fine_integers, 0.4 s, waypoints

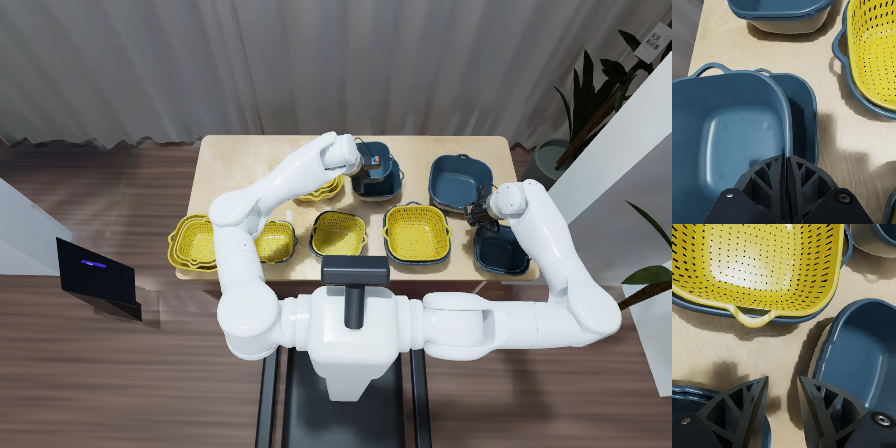R 410 -384 143, 28 21 -94, 95 11 30, 21. L 537 -63 169, 28 -42 -87, -96 -6 -28, 2. Camera -193 31 1240, 46 0 -89, 1 -100 0
40970,-38408,14336,19812,22830,5284,2124,53670,-6279,16939,20811,-20775,7730,212

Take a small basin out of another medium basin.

37108,-26764,13056,16510,25262,5161,2216,53076,10424,17314,20902,-21147,7443,0
